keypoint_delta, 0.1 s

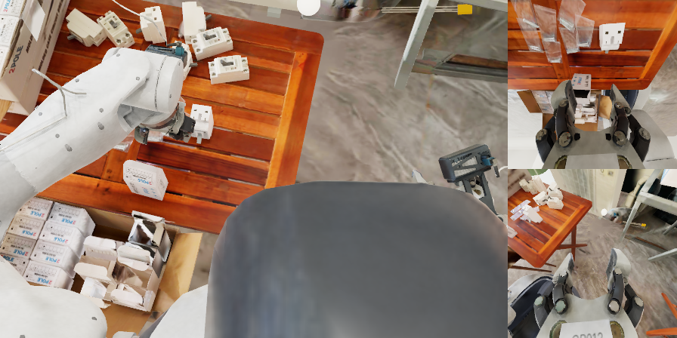R 292 958 325, -34 46 82, 93 6 36, 62. L -149 1002 407, 2 100 9, 98 0 -18, 63. Camera 1138, 0 95 32, 100 0 0

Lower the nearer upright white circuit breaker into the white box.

R495511494484494487478495502 L522500535493502492501501488
